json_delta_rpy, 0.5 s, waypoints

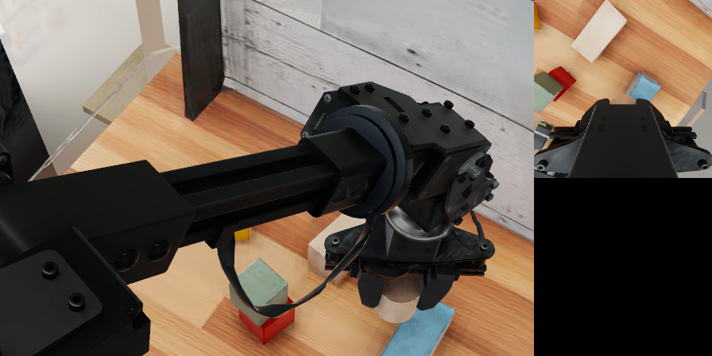R 288 -96 80, 1 1 -100, 48 -88 0, 28. Camera 16 -159 609, 47 28 -83, 52 -86 0

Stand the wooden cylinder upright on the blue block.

{"arm": {"position": {"x": -0.2, "y": -17.7, "z": -13.8}, "rotation": {"roll": -0.4, "pitch": -1.0, "yaw": -0.3}, "grip": 0.00}}
